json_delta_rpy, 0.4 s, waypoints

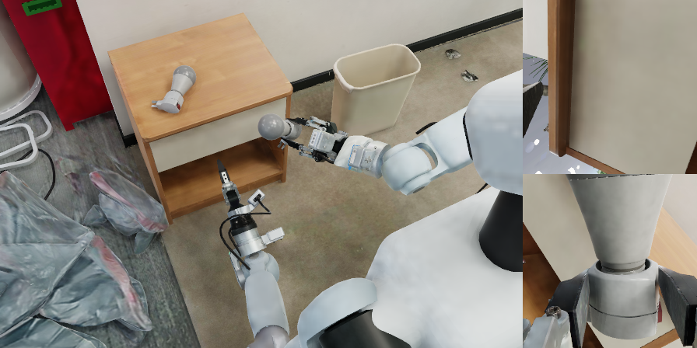R 523 24 481, 85 45 -25, 49 -55 67, 44. L 605 171 334, 90 -4 43, 42 -16 -89, 101. Camera -124 414 1393, 51 -25 -82, -44 -90 1

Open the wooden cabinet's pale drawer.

{"right": {"position": {"x": 8.4, "y": 7.9, "z": 19.3}, "rotation": {"roll": -1.7, "pitch": -5.6, "yaw": 2.2}, "grip": 0.00}, "left": {"position": {"x": 7.2, "y": -3.5, "z": -12.0}, "rotation": {"roll": 4.0, "pitch": -1.4, "yaw": 1.5}}}
